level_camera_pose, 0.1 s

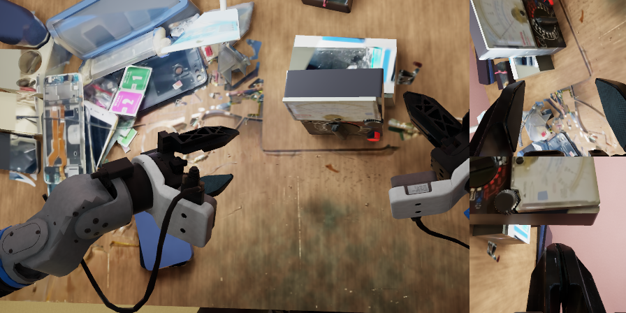R -20 606 165, -60 19 78, 4 -96 27, 0. L -220 591 116, 62 69 37, -35 67 -66, 59. Camera 712, -33 93 18, 94 33 0
R495651291440519578504404527000 L445648279562569537465567434059

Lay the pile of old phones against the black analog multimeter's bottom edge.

R497653292442521579502404527000 L433650273535592516433537435082
